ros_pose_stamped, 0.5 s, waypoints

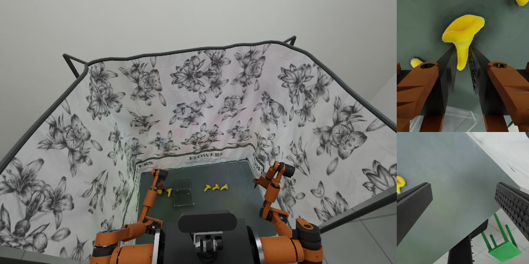R 374 -400 220, -2 1 -100, -71 -71 0, 73. L 510 310 26, 7 1 -100, 84 55 6, 14. Camera -83 17 1347, 67 -1 -74, -5 -100 -2
right_pose: {position: {x: 0.3735, y: -0.4000, z: 0.2204}, orientation: {x: -0.923, y: 0.384, z: 0.009, w: 0.001}}
right_gripper: {position: 0.0726}
left_pose: {position: {x: 0.5101, y: 0.3104, z: 0.0256}, orientation: {x: 0.476, y: 0.879, z: 0.019, w: 0.029}}
left_gripper: {position: 0.0143}

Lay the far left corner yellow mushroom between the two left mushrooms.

right_pose: {position: {x: 0.3735, y: -0.3998, z: 0.2204}, orientation: {x: -0.923, y: 0.384, z: 0.009, w: 0.001}}
left_pose: {position: {x: 0.5113, y: 0.3105, z: 0.0199}, orientation: {x: 0.473, y: 0.880, z: 0.020, w: 0.031}}
left_gripper: {position: 0.0293}
